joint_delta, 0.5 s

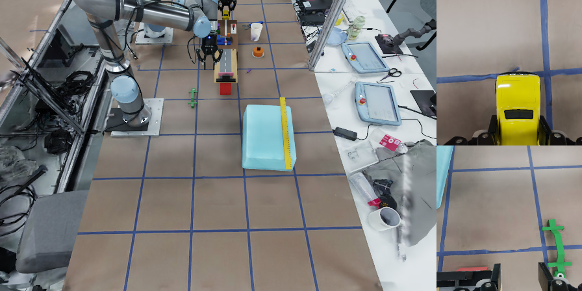R joints 113 -86 110 -101 -116 -243, 390 -191 182, -4 -48 -88, -100 3 2, 43. L joints -67 -100 -118 -52 90 -63, 494 441 88, -1 0 -100, 100 -6 -1, 44. Camera 434 -1117 997, 0 49 -87, 100 -1 -1

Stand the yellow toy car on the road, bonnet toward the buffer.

R414336767293614370499 L417590580331496700460
